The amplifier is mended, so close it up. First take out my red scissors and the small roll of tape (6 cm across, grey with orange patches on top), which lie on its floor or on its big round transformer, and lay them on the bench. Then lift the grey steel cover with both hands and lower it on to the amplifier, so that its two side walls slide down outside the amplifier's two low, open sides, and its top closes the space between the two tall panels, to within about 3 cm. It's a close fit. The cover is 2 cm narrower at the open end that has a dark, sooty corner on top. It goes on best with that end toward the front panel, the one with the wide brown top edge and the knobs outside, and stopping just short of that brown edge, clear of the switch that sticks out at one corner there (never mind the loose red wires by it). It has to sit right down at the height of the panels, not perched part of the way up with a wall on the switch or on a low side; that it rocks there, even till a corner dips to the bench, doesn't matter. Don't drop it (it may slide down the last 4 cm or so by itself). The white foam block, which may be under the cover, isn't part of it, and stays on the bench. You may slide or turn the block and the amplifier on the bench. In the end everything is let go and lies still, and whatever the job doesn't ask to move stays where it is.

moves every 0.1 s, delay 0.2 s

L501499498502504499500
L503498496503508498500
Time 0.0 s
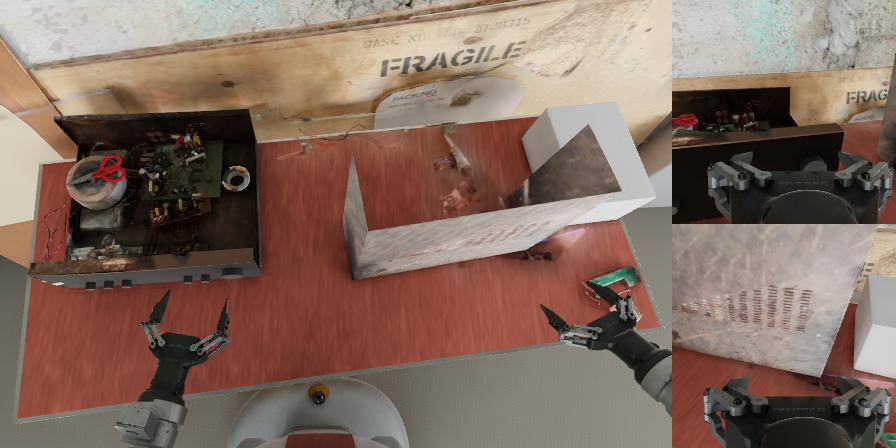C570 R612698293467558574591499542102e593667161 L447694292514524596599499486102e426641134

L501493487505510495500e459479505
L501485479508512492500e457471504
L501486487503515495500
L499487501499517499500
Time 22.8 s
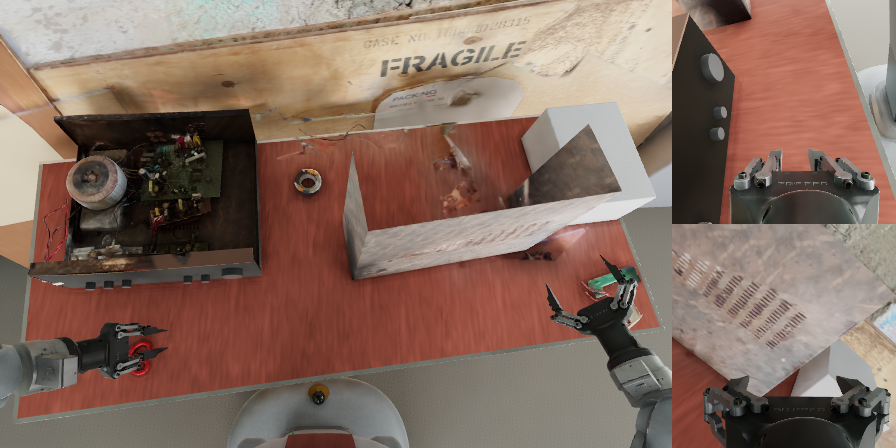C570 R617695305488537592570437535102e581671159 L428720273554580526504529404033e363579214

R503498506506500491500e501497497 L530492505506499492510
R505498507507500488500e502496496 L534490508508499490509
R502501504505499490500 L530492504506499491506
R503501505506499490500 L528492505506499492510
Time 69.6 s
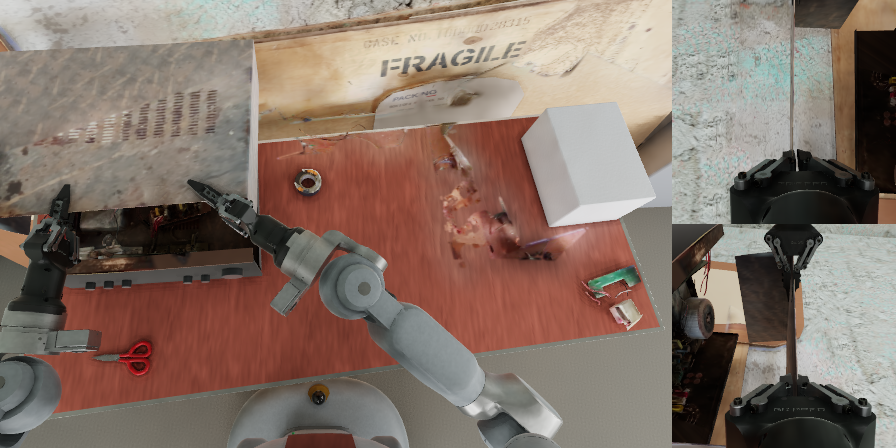C570 R447657326415496553501400494005e580690235 L403656325504496600499600504005e377632164

R498494501 L498492501
R499495500 L499492501
R500495500 L500492501
R500495500 L500492501
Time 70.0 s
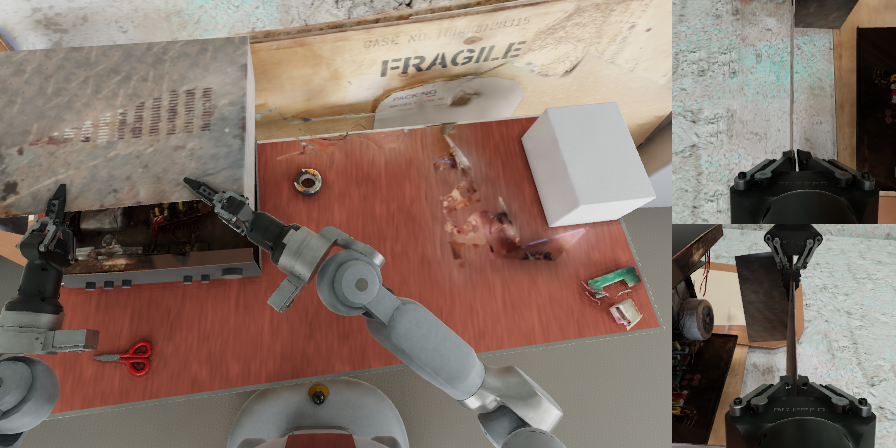C570 R446656326415497553500400494005e580689238 L402656325503496600500600504005e378632164

R500495500 L500492501
R500496500 L500493501
R500497500 L500495501
L500496500
L500497500
hold
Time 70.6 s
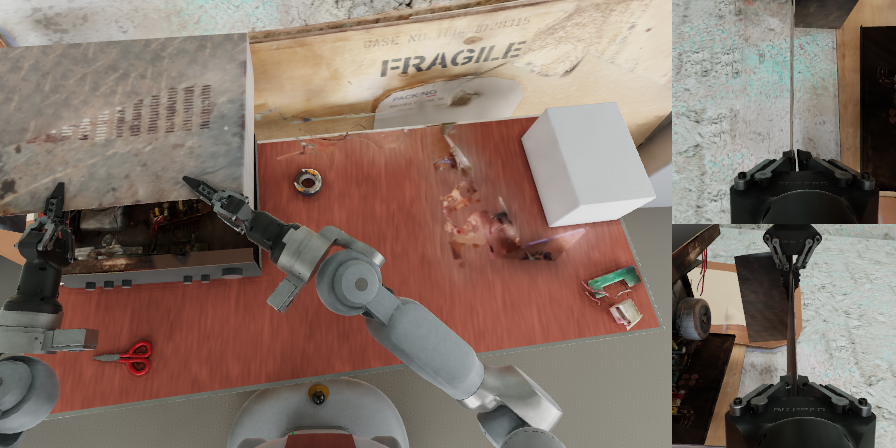C570 R446655326415496553501400493004e580689238 L402654325503495600500600505005e378632164

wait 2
R500503500499500500497 L500503501499500500496
R500506501497500500497 L500506501497500500496
R499510502496499499497 L500510502495500500496
R499512502495499499497e505497507 L499512502495500499496
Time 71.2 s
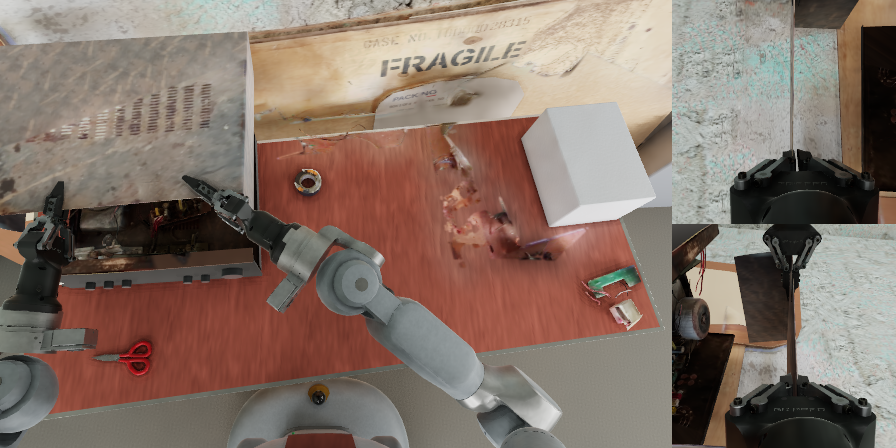C570 R446655327415496553501400494004e580689238 L402654325503495600499600505005e377632164

R499513502495500499497e506496508 L499513502495500499496
R499514502495500498497 L500514502495500499496
R499516503495500498497 L499517503494500499496
R499518503495500499497 L499519503494500499496
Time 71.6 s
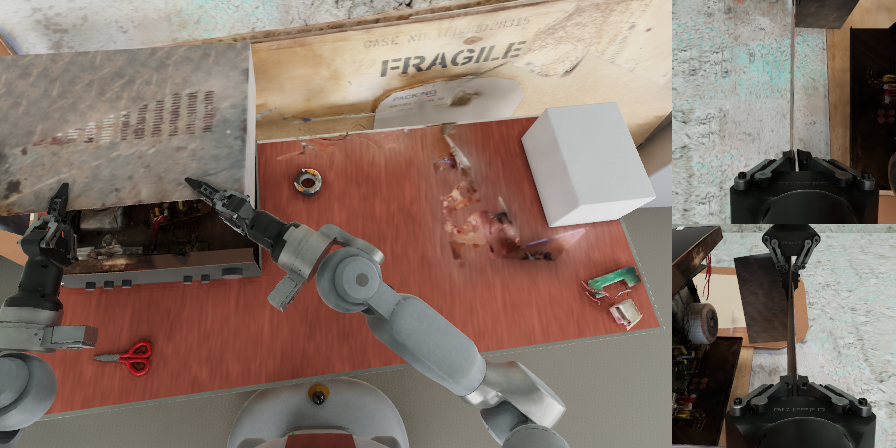C570 R446659327415500552501400501004e581688240 L401658326503501600500600499005e376631165

R499521503495500499497 L500521503494500500496
R500522503495500499497e504498502 L500523502494500500496
R500523503495500499497e504497503 L500523503494500499496
R500523503495500498497 L500524503494500499496
